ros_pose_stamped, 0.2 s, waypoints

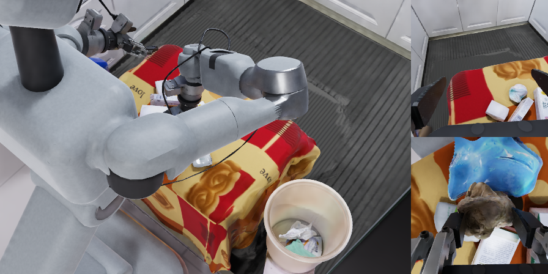R 310 -22 569, -24 -5 -97, 40 91 -14, 55. L 425 210 769, 81 -13 -57, -15 -99 1, 100. Camera -207 -530 1810, 39 32 -86, 63 -78 0
right_pose: {position: {x: 0.3104, y: -0.0222, z: 0.5686}, orientation: {x: -0.211, y: -0.969, z: 0.049, w: 0.115}}
right_gripper: {position: 0.0549}
left_pose: {position: {x: 0.4248, y: 0.2103, z: 0.7685}, orientation: {x: 0.884, y: -0.063, z: 0.461, w: 0.039}}
left_gripper: {position: 0.1003}

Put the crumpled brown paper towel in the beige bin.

right_pose: {position: {x: 0.3163, y: -0.0245, z: 0.6090}, orientation: {x: -0.210, y: -0.970, z: 0.047, w: 0.114}}
right_gripper: {position: 0.0464}
left_gripper: {position: 0.1004}
